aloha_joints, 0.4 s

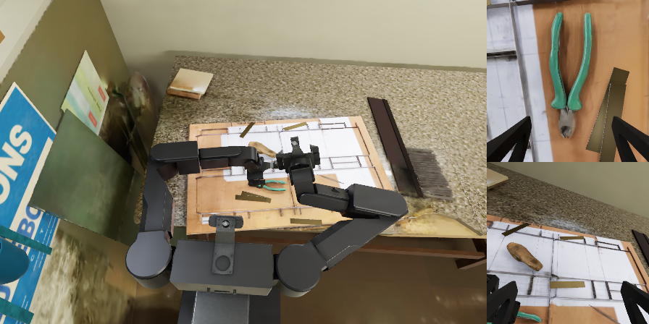R joints -90 55 83 -138 -36 -65 82, 423 -225 293, 93 -1 -38, 10 -95 28, 100. L joints 85 -9 -91 87 85 -9 -70, 416 -107 85, 2 -30 -95, -100 -5 -1, 78. Camera -184 -46 1088, 56 1 -83, 5 -100 2
[1.487, -0.154, -1.592, 1.519, 1.475, -0.151, -1.227, 0.78, -1.574, 0.959, 1.442, -2.413, -0.624, -1.137, 1.433, 1.00]

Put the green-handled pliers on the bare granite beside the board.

[1.509, -0.077, -1.646, 1.409, 1.488, -0.244, -1.231, 0.78, -1.574, 0.959, 1.442, -2.413, -0.624, -1.137, 1.433, 0.99]
